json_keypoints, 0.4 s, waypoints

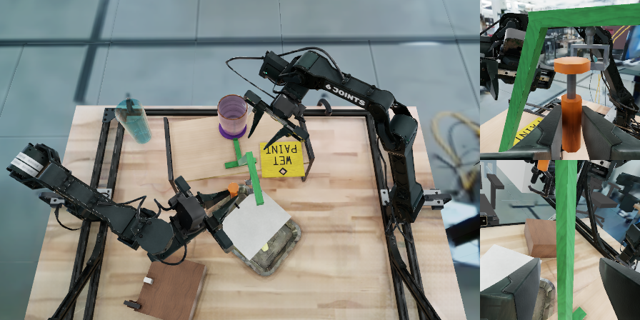R 108 -30 296, -76 59 -28, 52 81 28, 44. L -57 33 346, 62 -79 0, -79 -62 0, 14. Camera -312 4 1072, 43 1 -91, 1 -100 -1
{"right": {"points": [198.8, -100.9, 329.4, 91.0, -56.2, 287.1, 124.3, -4.7, 304.9]}, "left": {"points": [-131.7, 127.6, 346.3, -70.7, 22.9, 345.9, -44.3, 43.7, 345.8]}}

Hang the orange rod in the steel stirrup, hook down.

{"right": {"points": [198.7, -101.1, 329.4, 90.5, -56.9, 286.9, 124.5, -4.3, 305.1]}, "left": {"points": [-131.2, 124.0, 346.2, -64.8, 23.6, 345.7, -49.1, 35.9, 345.5]}}
